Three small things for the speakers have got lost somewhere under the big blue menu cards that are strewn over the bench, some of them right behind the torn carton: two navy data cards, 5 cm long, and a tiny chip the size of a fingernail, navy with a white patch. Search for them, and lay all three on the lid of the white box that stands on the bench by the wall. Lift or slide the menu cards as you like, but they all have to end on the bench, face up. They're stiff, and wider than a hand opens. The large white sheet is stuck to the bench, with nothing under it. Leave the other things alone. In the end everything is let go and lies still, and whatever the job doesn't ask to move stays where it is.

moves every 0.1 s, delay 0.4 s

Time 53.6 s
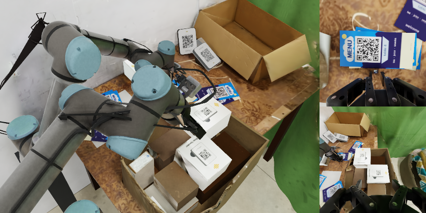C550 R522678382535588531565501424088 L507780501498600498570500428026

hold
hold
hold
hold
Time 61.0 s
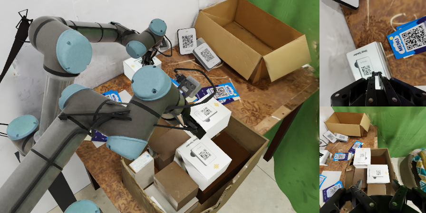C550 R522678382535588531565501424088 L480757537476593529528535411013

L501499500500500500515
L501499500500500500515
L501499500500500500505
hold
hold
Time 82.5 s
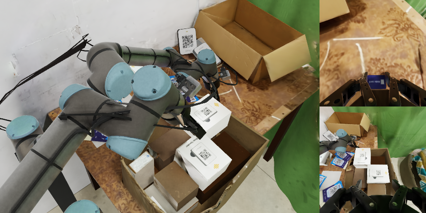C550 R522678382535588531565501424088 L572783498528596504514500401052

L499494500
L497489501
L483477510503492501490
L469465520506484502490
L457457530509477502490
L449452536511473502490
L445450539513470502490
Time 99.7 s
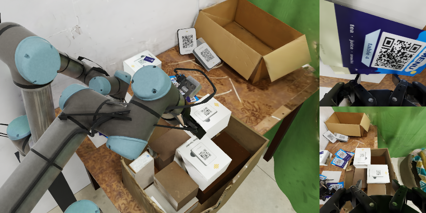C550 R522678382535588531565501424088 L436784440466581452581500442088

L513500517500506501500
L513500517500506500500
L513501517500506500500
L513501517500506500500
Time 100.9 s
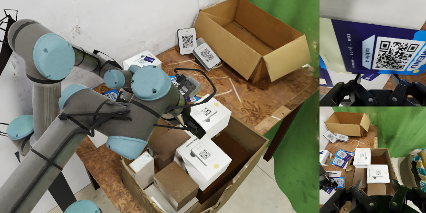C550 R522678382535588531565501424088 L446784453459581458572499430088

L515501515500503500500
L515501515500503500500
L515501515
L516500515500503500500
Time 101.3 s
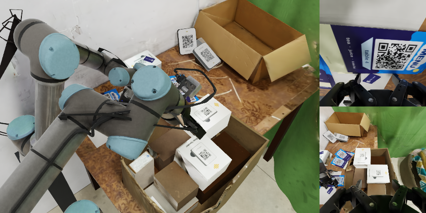C550 R522678382535588531565501424088 L450784457458581459569500428088

L516500515
L516500515
L516501514
L516501514500502501500
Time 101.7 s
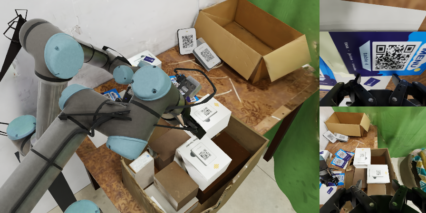C550 R522678382535588531565501424088 L453784461457581460568500426088

L516501514
L511495510
L506489505
L496479496505501494500
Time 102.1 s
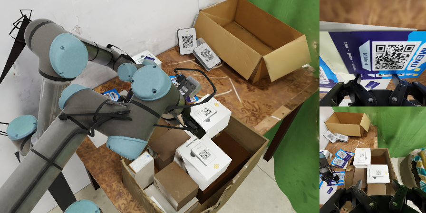C550 R522678382535588531565501424088 L457784464457581461567500426088

L487471488510500488500
L480464483515500482500
L476461479519500478500
L474460477521500476500
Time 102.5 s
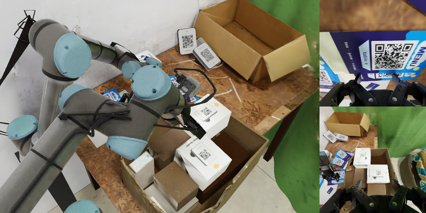C550 R522678382535588531565501424088 L459782466457582462566500425088

L473459476521500476500
L479469481516500481500
L485479487511500487500
L491489493507500493500
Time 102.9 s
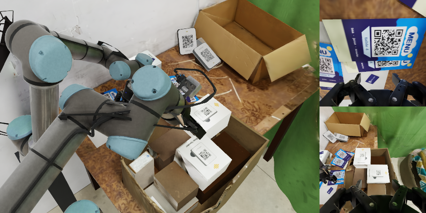C550 R522678382535588531565501424088 L455774462469591473566500425088

L495495496503500497500
L498498498
hold
hold
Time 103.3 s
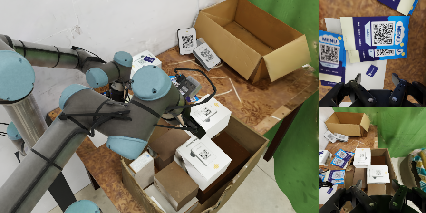C550 R522678382535588531565501424088 L450766458483597485566500425088

hold
hold
hold
L499503501500502499500
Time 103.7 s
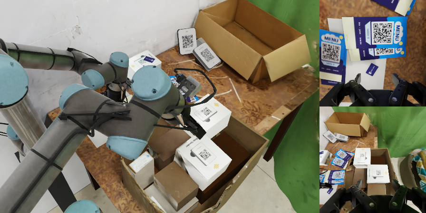C550 R522678382535588531565501424088 L449766457484598486566500425088

L498511502501507497500
L495522502502515493500
L492532501503523490500
L488540500505530487500
L486542498506534486500
L484540497507535487500
L485534495508533489500
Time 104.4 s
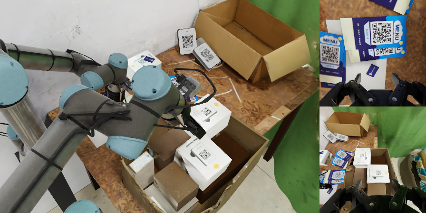C550 R522678382535588531565501424088 L449769458487598488560498420088

L487525495507526492500
L491516496505518495500
L495509497503511497500
L497504499501505498500
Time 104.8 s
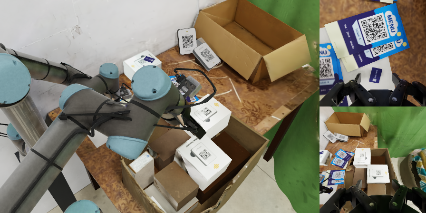C550 R522678382535588531565501424088 L445779457496600495535497406088

L499502499
hold
hold
hold
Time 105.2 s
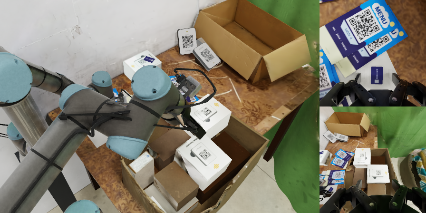C550 R522678382535588531565501424088 L443783457499600500521500402088

hold
hold
L500500500500500500461
L500500500500500500461
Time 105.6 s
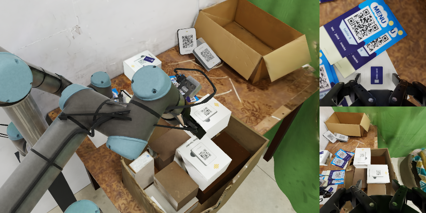C550 R522678382535588531565501424088 L443783456500600500520500402088

L500500500500500500461
hold
L500500500500500500478
L500500500500500500494
hold
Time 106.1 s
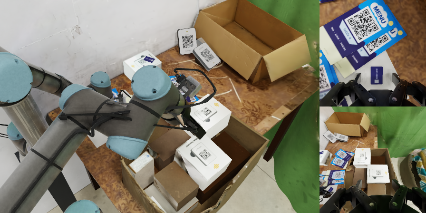C550 R522678382535588531565501424088 L443783456500600500520500402062

hold
hold
hold
hold
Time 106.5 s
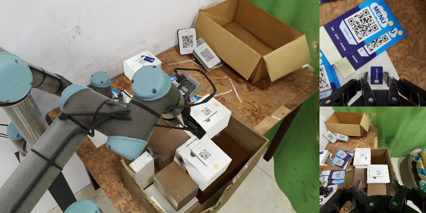C550 R522678382535588531565501424088 L443783456500600500520500402049

hold
hold
L500500500500500500494
L500500500500500500494
L500500500500500500494
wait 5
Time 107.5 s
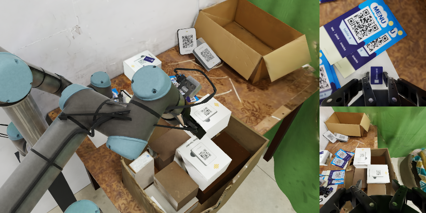C550 R522678382535588531565501424088 L443783456500600500520500402043

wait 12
L500500500500500500460
L500500500500500500460
L500500500500500500460
hold
L500500500500500500466
L500500500500500500466
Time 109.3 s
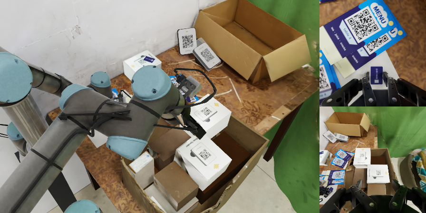C550 R522678382535588531565501424088 L443783456500600500520500402038

L500500500500500500466
hold
hold
hold
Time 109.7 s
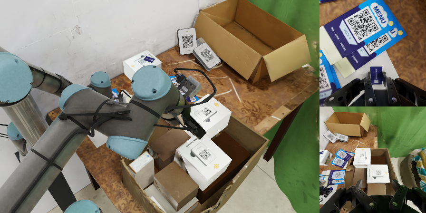C550 R522678382535588531565501424088 L443783456500600500520500402034

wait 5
L500494500
L500488500
L505476517505495503490
L510466534510491505490
L515459549515486508490
L518454559518483509490
L520452564520481510490
L520451566521480510490
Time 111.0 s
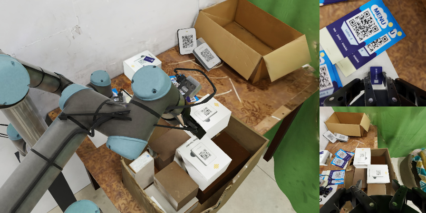C550 R522678382535588531565501424088 L444780458499600502522502403034

L521451567521480510490
L521450567521480510490
L521450567521480510490
L521450567521480511490
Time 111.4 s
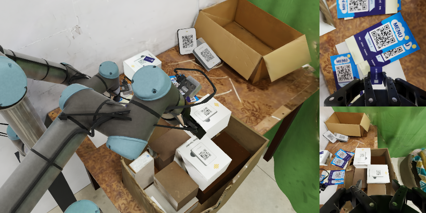C550 R522678382535588531565501424088 L448769473490598516535518408034

L516462551516485508490
L511474534511489506490
L506485519506494503490
L503493509503497502490
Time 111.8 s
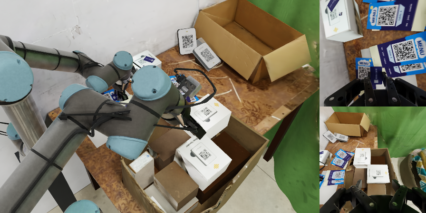C550 R522678382535588531565501424088 L453755491476592531549539422034

L502497504
L501499502
hold
hold
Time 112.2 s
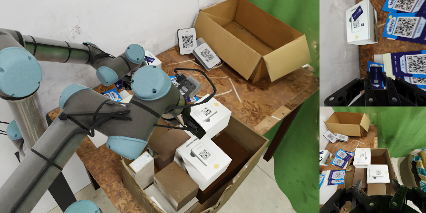C550 R522678382535588531565501424088 L455751497471589536552546428034

hold
hold
hold
L505500509
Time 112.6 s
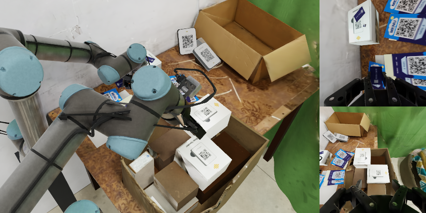C550 R522678382535588531565501424088 L456750498470588536552547429034

L517500536
L531501572
L542505609
L536505596
L535511610
L529516609
L523516596
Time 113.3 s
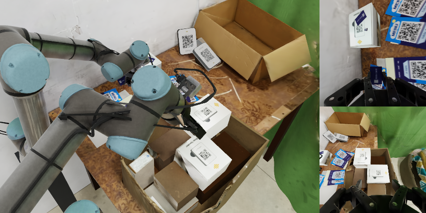C550 R522678382535588531565501424088 L460750508470588536552547429034

L515513571
L508509545
L504505524
L502502512
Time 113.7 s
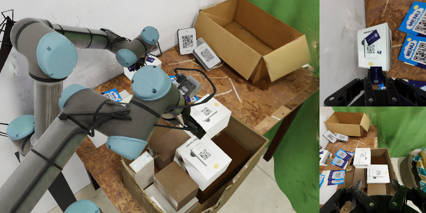C550 R522678382535588531565501424088 L469753534470588536552547429034

L501501505
hold
L499499497
L499499496
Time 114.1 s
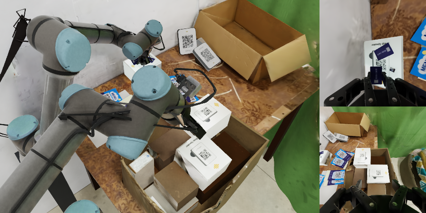C550 R522678382535588531565501424088 L471755545470588536552547429034

L499499496
L499498496
L500498497
L500498498
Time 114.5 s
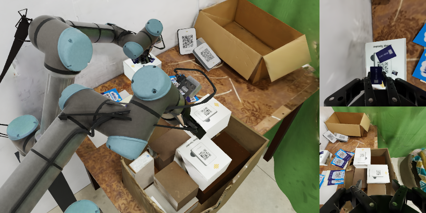C550 R522678382535588531565501424088 L471756546470588536552547429035

hold
hold
hold
hold
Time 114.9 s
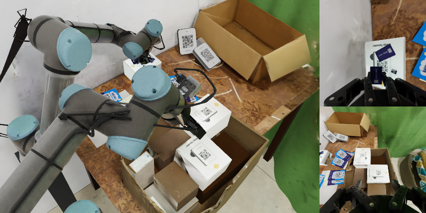C550 R522678382535588531565501424088 L471755545470588536552547429035

hold
L500501501500500500515
L500501501500500500515
L500501501500500500515
L500501501500500500515
L500501501500500500510
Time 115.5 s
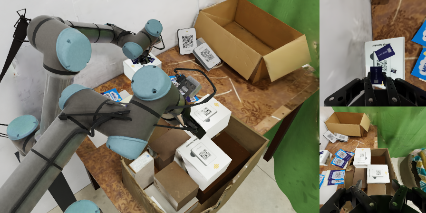C550 R522678382535588531565501424088 L471755545470588536552547429035

hold
hold
hold
hold
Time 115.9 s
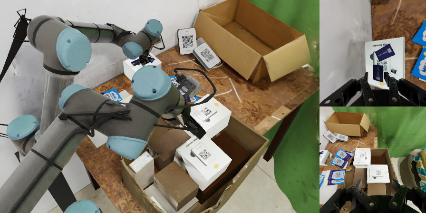C550 R522678382535588531565501424088 L471755545470588536552547429049

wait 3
L500493499
L500487499
L501469485500500500539
L502451471500500500539
L503438457500500500539
L504430448500500500538
L504426444500500500522
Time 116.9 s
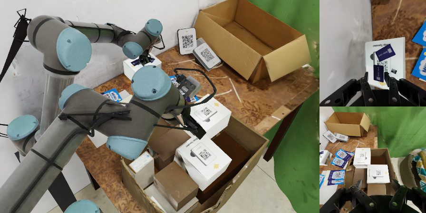C550 R522678382535588531565501424088 L471754545470588536552547429049

L503442456500500500506
L502441455
L501458468
L501471477
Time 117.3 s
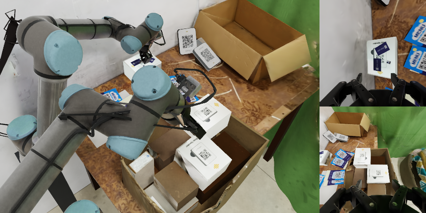C550 R522678382535588531565501424088 L472739535470588536552547429088

L500482486
L500490492
L500495496
L500497498
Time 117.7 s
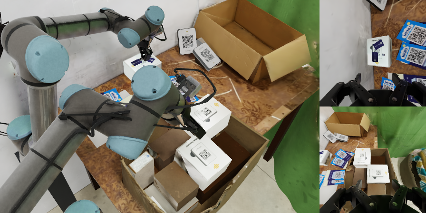C550 R522678382535588531565501424088 L472727525470588536552547429088

L500498499
hold
hold
hold
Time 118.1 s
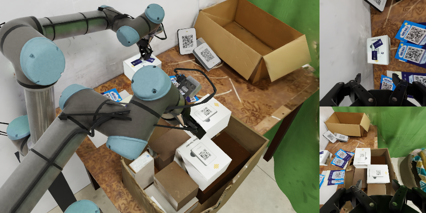C550 R522678382535588531565501424088 L472725524470588536552547429088

hold
hold
hold
hold
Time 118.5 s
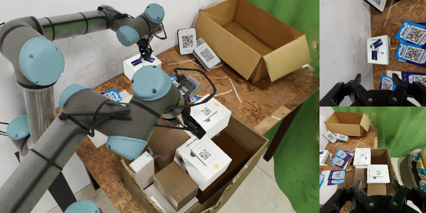C550 R522678382535588531565501424088 L472724523470588536552547429088

hold
hold
hold
hold
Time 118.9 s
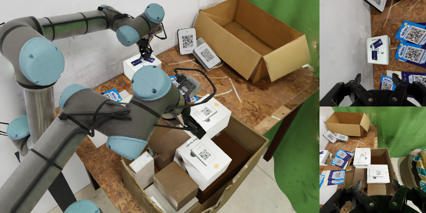C550 R522678382535588531565501424088 L472724523470588536552547429088

hold
hold
hold
hold
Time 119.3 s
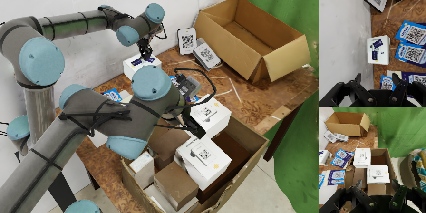C550 R522678382535588531565501424088 L472724524470588536552547429088

done
